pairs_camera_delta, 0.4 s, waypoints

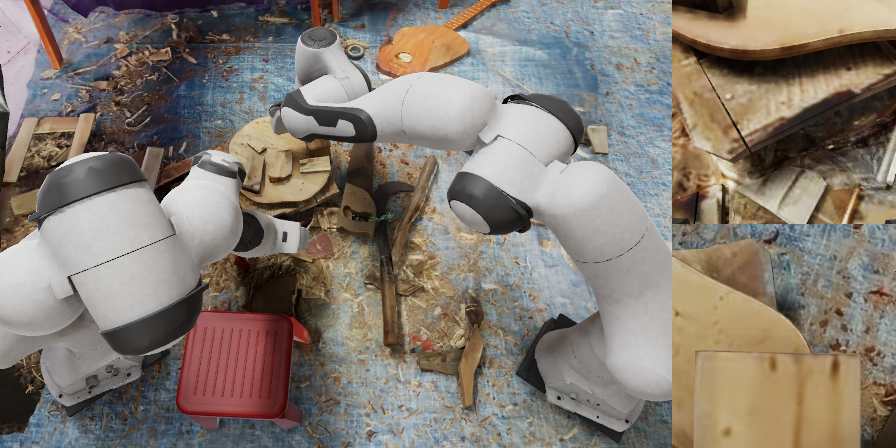R -52 -221 1193, -7 45 89, 94 -27 21, 56. L -159 28 1136, 0 5 100, 100 8 -1, 75. Camera 1115, 1 -45 -90

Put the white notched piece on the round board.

R: position x=-18 y=-3 z=+6 rotation rx=+2.0 ry=+2.3 rz=+0.5 grip=-5 | L: position x=-6 y=+22 z=+5 rotation rx=+0.6 ry=+0.0 rz=-2.0 grip=+2
